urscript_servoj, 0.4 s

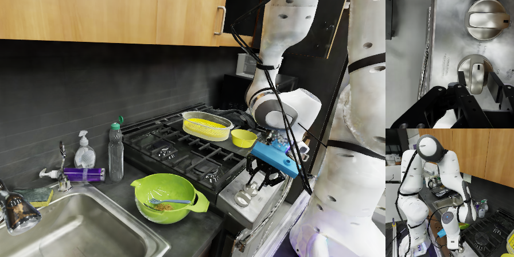R joints 16 14 -39 -164 119 163 -59, 232 -154 65, 24 3 -97, 96 14 24, 35. Camera 17 528 522, 55 -74 -38, -77 -63 11
servoj([0.2815, 0.2400, -0.6804, -2.8675, 2.0793, 2.8434, -1.0222])
rq_move(153)

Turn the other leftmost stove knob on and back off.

servoj([0.2884, 0.0749, -0.6793, -2.9289, 2.0067, 2.9647, -0.8117])
rq_move(135)
